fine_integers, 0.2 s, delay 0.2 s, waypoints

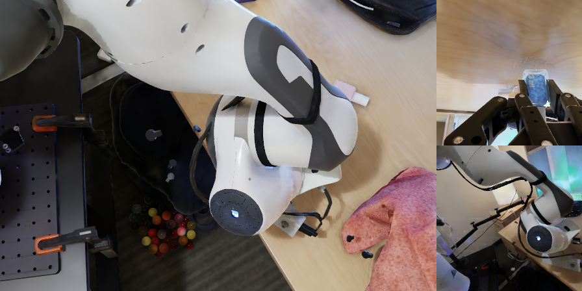R 602 21 39, 49 50 -71, -72 70 0, 28. Camera 395 -275 926, 4 31 -95, 99 -13 0
60164,2060,3892,-9295,22036,3821,2812

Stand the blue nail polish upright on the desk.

60164,2060,2892,-9144,22110,3901,12
